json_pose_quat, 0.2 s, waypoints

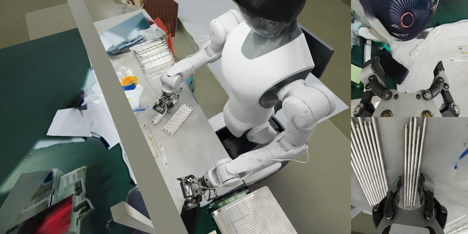R 314 -276 17, 25 14 -96, 52 -86 1, 44. L 458 242 130, 80 -12 -59, -17 -99 -3, 121. Camera 565 402 1130, -22 -46 -86, -90 43 0
{"right": {"position": [0.314, -0.276, 0.017], "rotation": [0.034, -0.953, -0.266, -0.141], "gripper": 0.044}, "left": {"position": [0.458, 0.242, 0.130], "rotation": [0.026, 0.887, -0.081, 0.454], "gripper": 0.121}}

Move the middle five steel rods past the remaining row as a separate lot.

{"right": {"position": [0.312, -0.271, 0.030], "rotation": [0.034, -0.953, -0.266, -0.142], "gripper": 0.043}}
